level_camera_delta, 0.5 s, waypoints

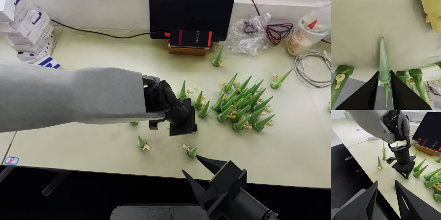R 63 385 44, -60 46 66, 74 1 67, 42. L 87 510 183, 51 86 0, 2 -1 100, 27. Camera 530, 0 91 43, 100 0 0

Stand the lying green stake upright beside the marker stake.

R500500500500500500502 L488430498488480495473
